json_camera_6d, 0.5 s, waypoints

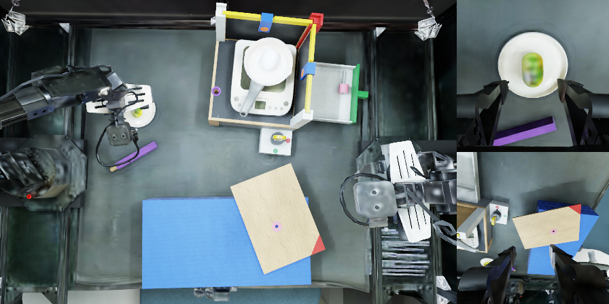R 248 71 554, -34 13 93, 14 99 -8, 45. L -255 -123 794, -3 8 100, 99 -15 4, 56. Camera 848, 2 -8 -100
{"right": {"position": [0.248, 0.071, 0.554], "rotation": [0.930, -0.105, 0.352, 0.143, 0.986, -0.083], "gripper": 0.045}, "left": {"position": [-0.255, -0.123, 0.794], "rotation": [-0.153, -0.985, 0.079, 0.988, -0.150, 0.042], "gripper": 0.056}}

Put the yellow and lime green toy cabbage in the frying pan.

{"right": {"position": [0.247, 0.071, 0.554], "rotation": [0.930, -0.105, 0.352, 0.143, 0.986, -0.084], "gripper": 0.045}, "left": {"position": [-0.257, -0.119, 0.832], "rotation": [-0.154, -0.985, 0.080, 0.988, -0.151, 0.040], "gripper": 0.056}}
